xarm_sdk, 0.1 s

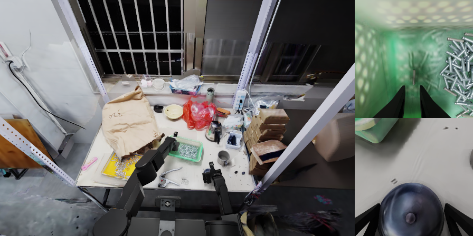R 461 -234 13, 65 19 -74, 28 -96 0, 84. L 648 32 28, 28 -8 -96, -28 -96 0, 18. Camera -109 -54 1225, 67 4 -74, 5 -100 -2
right.set_servo_cartesian([460.7, -234.5, 13.2, 179.9, -42.2, 16.3])
right.set_gripper_position(717)
left.set_servo_cartesian([648.5, 31.9, 28.1, -179.7, -16.7, -16.1])
left.set_gripper_position(157)

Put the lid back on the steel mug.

right.set_servo_cartesian([459.6, -236.4, 12.2, 179.9, -42.2, 16.3])
right.set_gripper_position(698)
left.set_servo_cartesian([648.4, 28.8, 53.5, -180.0, -16.9, -16.6])
left.set_gripper_position(168)
